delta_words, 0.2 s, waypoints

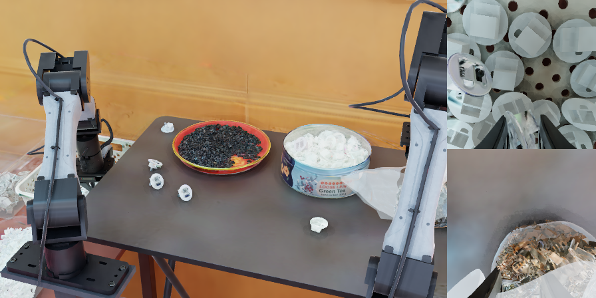R 395 580 893, 6 99 16, 95 0 -32, 30. L -331 819 1161, 2 99 17, 100 -2 -2, 25. Camera 648, 0 51 86, 100 0 0

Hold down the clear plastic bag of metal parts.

R left 2 down 5 near 5 tipnear 1 open 1 L left 3 up 8 away 15 tipaway 3 cw 1 tipleft 1 close 22
